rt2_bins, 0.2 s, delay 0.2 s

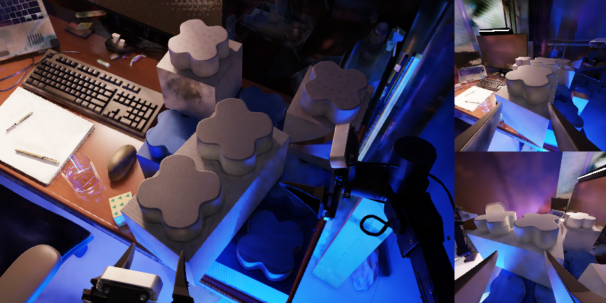R 378 -124 382, 31 95 -6, 95 -31 -2, 78. L 223 97 389, 98 -21 -6, -21 -98 1, 73. Camera 24 -10 994, 53 0 -85, -2 -100 -1

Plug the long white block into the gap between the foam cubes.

0 106 138 128 128 128 110 41 131 136 128 128 128 109 42
